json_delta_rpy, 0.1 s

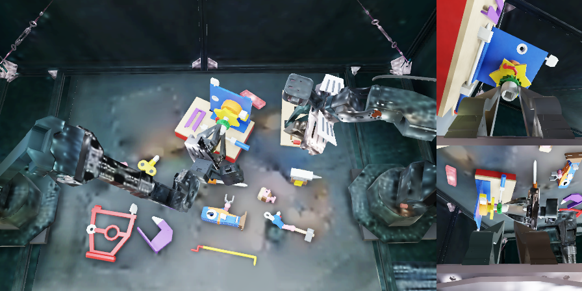R 101 -184 231, 22 59 -78, -95 32 -2, 13. L 163 -39 101, 87 -49 -2, 21 35 91, 24. Camera -313 -21 961, 45 -1 -89, -1 -100 1

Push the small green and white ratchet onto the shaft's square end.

{"right": {"grip": 0.22}, "left": {"position": {"x": 0.1, "y": -0.3, "z": 0.1}, "rotation": {"roll": -2.4, "pitch": 1.4, "yaw": -0.3}, "grip": 0.37}}
